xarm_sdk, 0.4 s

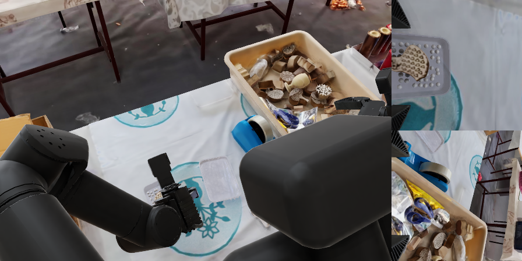R 392 -361 174, 68 47 -57, 53 -84 -6, 108. L 380 105 13, 50 4 -86, 9 -100 1, 108. Camera -15 168 880, 55 -21 -80, -36 -93 0
right.set_servo_cartesian([392.0, -361.4, 173.7, -174.2, -55.2, 27.5])
right.set_gripper_position(850)
left.set_servo_cartesian([380.0, 105.1, 13.3, 179.6, -30.4, 5.3])
left.set_gripper_position(850)

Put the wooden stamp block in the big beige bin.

right.set_servo_cartesian([406.5, -245.9, 173.8, -170.8, -54.7, 40.3])
left.set_servo_cartesian([391.6, 107.5, 74.4, 179.6, -31.8, 8.1])
left.set_gripper_position(847)
